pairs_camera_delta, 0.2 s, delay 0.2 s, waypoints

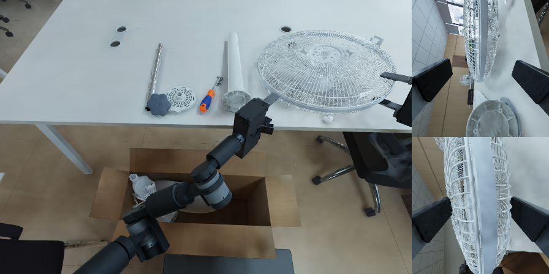R 555 -154 636, -46 -51 73, 21 74 64, 78. L 197 -85 620, 68 -56 47, 1 66 75, 85. Camera 1331, -1 -51 -86

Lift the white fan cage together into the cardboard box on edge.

R: position x=-6 y=+3 z=-2 rotation rx=+1.3 ry=+0.0 rz=-0.6 grip=-41 | L: position x=+0 y=+1 z=+0 rotation rx=+0.1 ry=-0.1 rz=+0.1 grip=+1
